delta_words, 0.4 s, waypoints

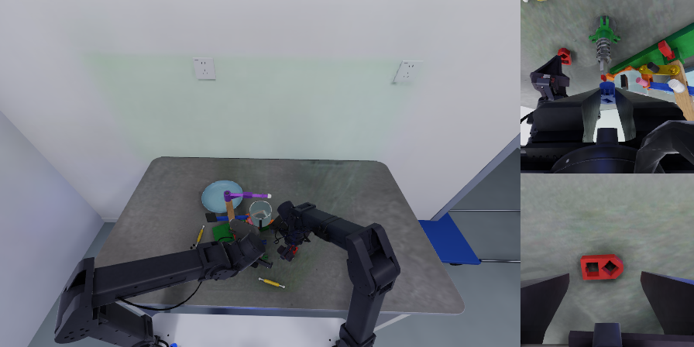R 129 798 377, 1 100 3, -63 3 -78, 73. L -22 688 323, 28 76 58, -90 0 44, 14. Camera 849, 0 71 70, 100 0 0

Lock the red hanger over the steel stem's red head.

R down 1 away 7 tipnear 2 ccw 2 tipleft 1 open 1 L right 6 down 5 away 5 tipaway 0 close 14
